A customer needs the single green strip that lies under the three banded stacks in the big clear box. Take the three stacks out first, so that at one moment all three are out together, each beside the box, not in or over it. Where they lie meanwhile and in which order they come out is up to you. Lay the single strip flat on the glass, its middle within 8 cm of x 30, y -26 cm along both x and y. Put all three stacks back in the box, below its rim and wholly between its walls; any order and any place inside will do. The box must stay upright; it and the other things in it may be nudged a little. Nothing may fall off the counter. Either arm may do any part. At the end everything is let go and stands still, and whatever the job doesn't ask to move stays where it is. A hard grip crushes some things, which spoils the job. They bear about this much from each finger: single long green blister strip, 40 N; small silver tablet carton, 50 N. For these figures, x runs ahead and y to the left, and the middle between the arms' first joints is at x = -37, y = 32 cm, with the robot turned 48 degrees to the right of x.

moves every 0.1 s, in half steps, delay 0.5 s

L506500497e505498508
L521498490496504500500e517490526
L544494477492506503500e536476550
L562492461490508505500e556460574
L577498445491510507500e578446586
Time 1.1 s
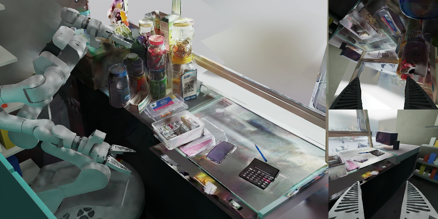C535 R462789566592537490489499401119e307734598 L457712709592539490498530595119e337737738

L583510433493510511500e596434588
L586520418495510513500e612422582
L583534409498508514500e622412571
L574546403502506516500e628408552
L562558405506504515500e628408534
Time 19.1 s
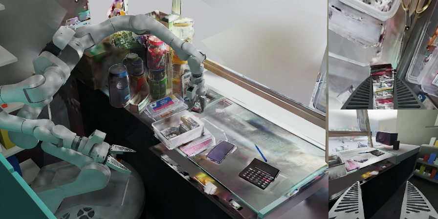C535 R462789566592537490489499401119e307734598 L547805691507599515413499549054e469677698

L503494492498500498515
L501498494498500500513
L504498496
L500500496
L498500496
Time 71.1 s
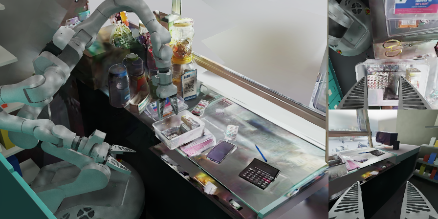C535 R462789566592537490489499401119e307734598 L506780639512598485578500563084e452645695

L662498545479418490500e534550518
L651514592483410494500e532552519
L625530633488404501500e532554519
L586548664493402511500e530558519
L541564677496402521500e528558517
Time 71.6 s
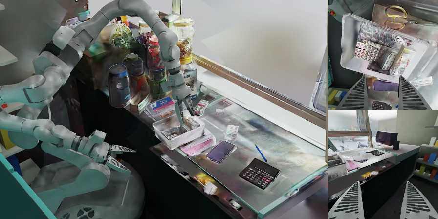C535 R462789566592537490489499401119e307734598 L536776630532591475544508589084e457652697

L497574673499408526500e524556516
L461576655501416530500e520552516
L437570628499426532500e516546514
L428560598499440530500e513538513
L437544569500456522500e507528509
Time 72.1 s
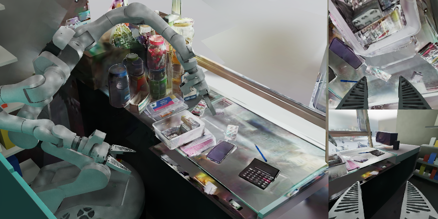C535 R462789566592537490489499401119e307734598 L562783661540592499464517592084e464664701

L458528539500474514500e505516506
L480514518501488508500e502510502
L493506509
L494506505
L497504506
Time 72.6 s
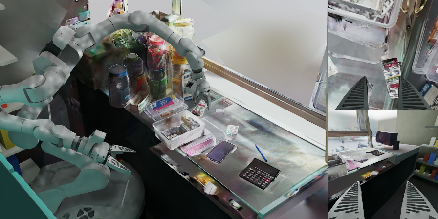C535 R462789566592537490489499401119e307734598 L550797688512598514417502556084e467674704

L496504504
L496504504
L498502504
hold
hold
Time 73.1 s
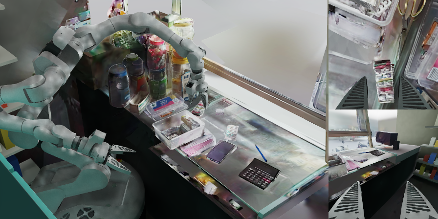C535 R462789566592537490489499401119e307734598 L547798690508599514414499551084e468676705

hold
L500512502
L500524502
L500528500
L502528500500500498492
L502530500500500498492
L500532498e506510483
L500526498e504506481
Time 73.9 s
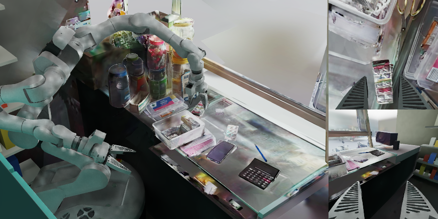C535 R462789566592537490489499401119e307734598 L547801691507599515414498551084e469677704

L501514492
L501508492
L499508494
L499504494496500500495
L499502492496500500495
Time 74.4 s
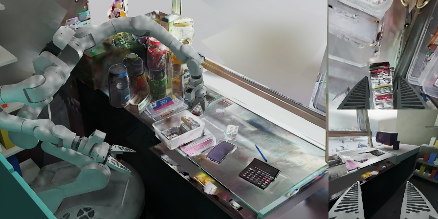C535 R462789566592537490489499401119e307734598 L547808692508598516414499551076e470680703

L499502494e501498492
L499502492
L502498496
hold
L500500498500500500485
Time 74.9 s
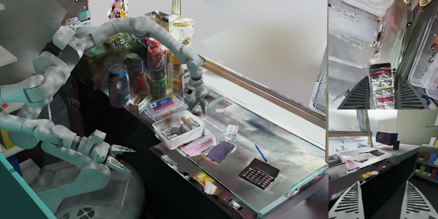C535 R462789566592537490489499401119e307734598 L547809692508598516414499551071e470680702

L500500498500500500485
L498500498500500500493
hold
hold
hold
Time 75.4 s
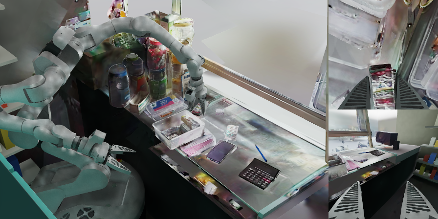C535 R462789566592537490489499401119e307734598 L547809691508599515414499551059e470680701

L500500502500500500484
L500500502500500500484
L500500502500500500486
L500500500500500500486
L500500500500500500486
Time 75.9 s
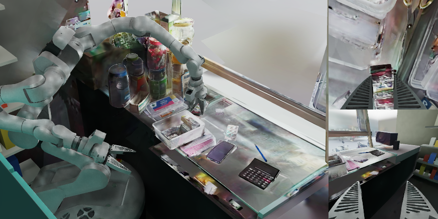C535 R462789566592537490489499401119e307734598 L547809691508599515414500551056e470680701

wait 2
L500488500
L500476500
L500474500
L498474500502500500490
L496472498504500500490
L496468500506500497490
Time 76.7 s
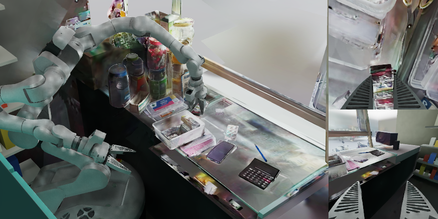C535 R462789566592537490489499401119e307734598 L547808691508599514414500551055e470679701

L496468498506500497490
L498468498506500497490e490470485
L500466500506500497490e490470481
L503462494506500495490
L501464494506500495490
